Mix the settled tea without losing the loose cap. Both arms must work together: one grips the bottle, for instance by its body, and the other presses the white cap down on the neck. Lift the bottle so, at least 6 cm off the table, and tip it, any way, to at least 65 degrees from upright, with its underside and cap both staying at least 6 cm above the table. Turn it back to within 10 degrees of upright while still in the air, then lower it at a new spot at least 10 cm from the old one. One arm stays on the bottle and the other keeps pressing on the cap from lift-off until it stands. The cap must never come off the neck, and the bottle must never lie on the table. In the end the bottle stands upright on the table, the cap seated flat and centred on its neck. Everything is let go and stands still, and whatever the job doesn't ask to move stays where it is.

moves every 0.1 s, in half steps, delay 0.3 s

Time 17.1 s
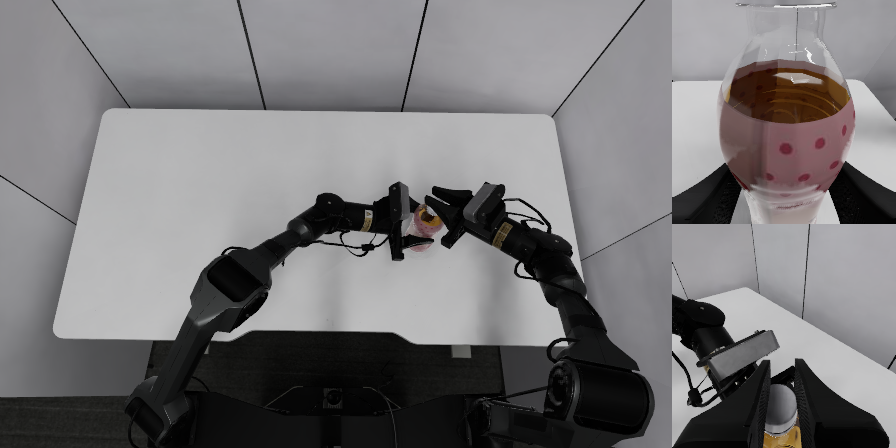C569 R545694335426527561564501577017 L552727332594534497497501400061

R510564490487504488500 L491572497496496516490
R510562490487504488500 L491576497495496517490
R510560493488504489500 L490580499495496517490
R510556493488504489500 L489582497495494517490
R508554494488502489500 L489586497495494520490
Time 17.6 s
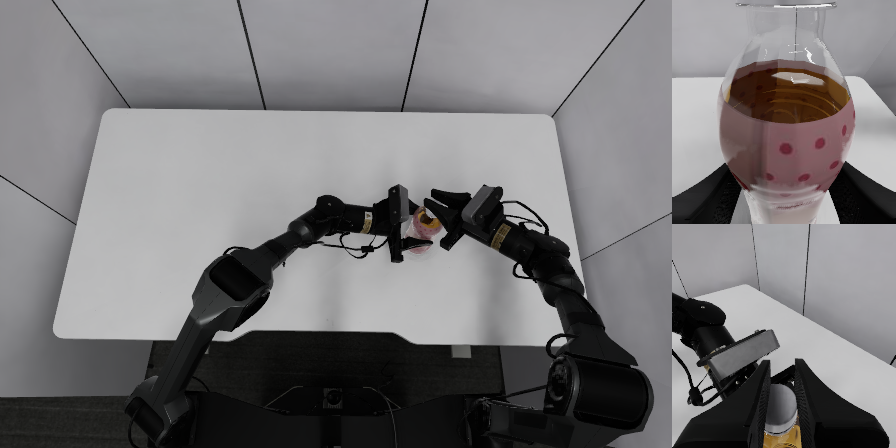C569 R545697335426528561564502577017 L552729331594535497496500400061

R508550494490504490500 L486588498495496520490
R508550494490504490500 L486590498495496520490
R508550494490504490500 L486588498495496520490
R508550494490502490500 L487588499495494520490
R508550494490502490500 L487588499495496520490
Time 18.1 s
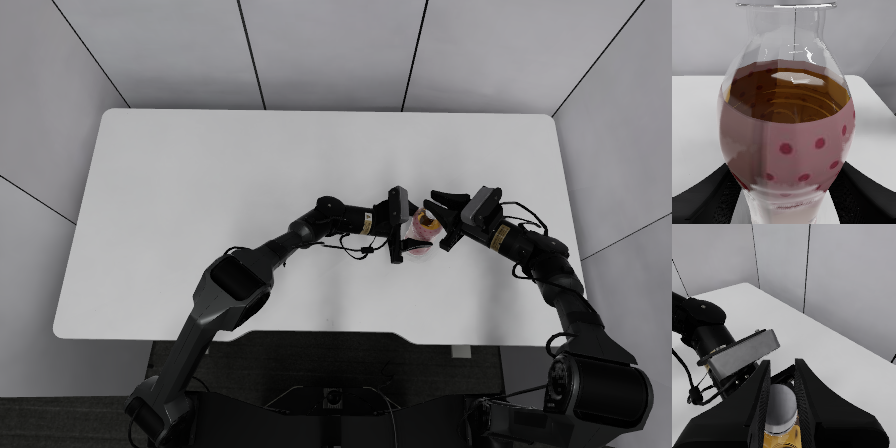C569 R545698335426529561564502577017 L552730331594535496496500400061

R508550494490502490500 L486588498495496520490
R508548494490504490500 L487586499495494520490
R508548494490504490500 L487586499495496520490
R508548494490504490500 L487582499495496520490
R508548494490504490500 L487578499496494518490
R508550494490504490500 L487574499495496517490
R508548494490502490500 L489570497496496516490
R507548493490502490500 L489566497496496516490
R507548493490502490500 L489562497498498514490
R505548491490502490500 L489560497496498513490
R504548493490502490500 L489558497496498513490
R504548493490502490500 L489558497496498513490
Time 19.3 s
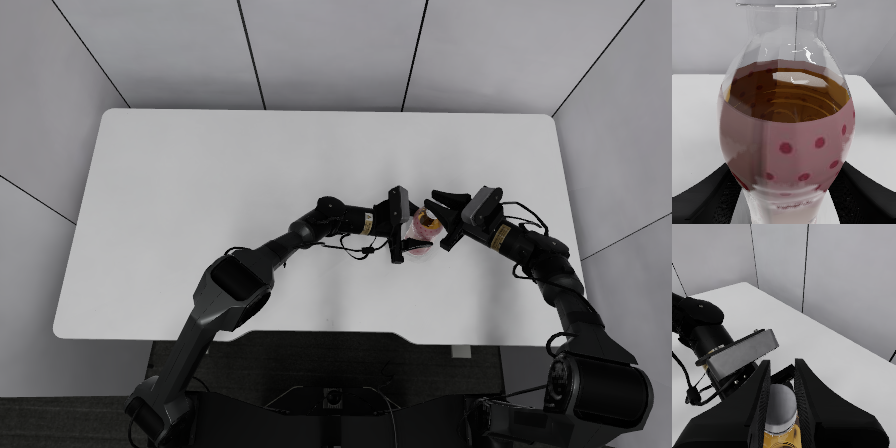C569 R545698335426529561564502577017 L552730331594535497497499400061

R503532494491500495500 L491542497497498509539
R501516496494500497500 L494526497500500506539
R498500496496498502500 L497516497500500503532
R499484499499498504500 L501488496501504499512
R511470486502502504500 L487474496503500497500
R523458473507506504500 L472464498504496496500
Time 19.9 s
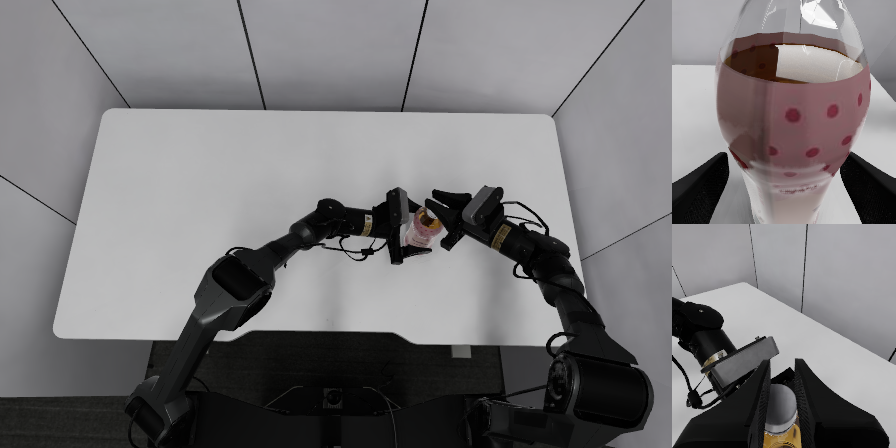C569 R545698335426529561564502576017 L551733332593538498499498400092

R530460465509508503540 L452456498504492496500
R527472463507508504540 L442456506506490497500
R523484467506506503540 L444462510504488498500
R516490474504504501540 L455470512504490498500
R511492480504502501536 L462476511504492498500
